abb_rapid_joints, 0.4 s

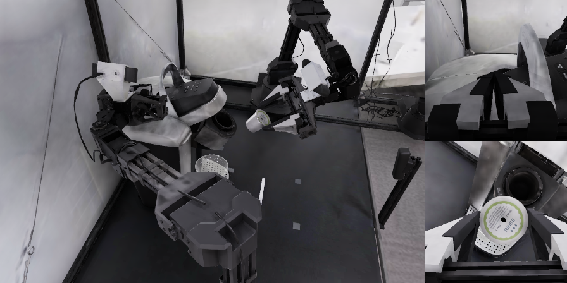R joints 21 17 -7 112 -89 -103, 22 2 302, 88 29 -37, 43 -82 37, 49. L joints 54 6 7 -91 55 100, 305 38 358, -3 -99 -11, -100 3 3, 0. Camera 11 654 800, 16 -72 -67, -98 -22 0
T_ROB_R: MoveAbsJ [21.0,16.8,-6.6,112.0,-89.0,-103.3], vmax, fine, tool0;
T_ROB_R: g_MoveTo 49.3;
T_ROB_L: MoveAbsJ [53.8,6.3,6.9,-91.2,55.0,99.8], vmax, fine, tool0;
T_ROB_L: g_MoveTo 0.0;

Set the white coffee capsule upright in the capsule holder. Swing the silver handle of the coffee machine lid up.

T_ROB_R: MoveAbsJ [16.7,13.8,-4.4,108.3,-86.0,-106.1], vmax, fine, tool0;
T_ROB_R: g_MoveTo 39.2;
T_ROB_L: MoveAbsJ [53.8,4.9,6.1,-91.7,55.5,99.9], vmax, fine, tool0;
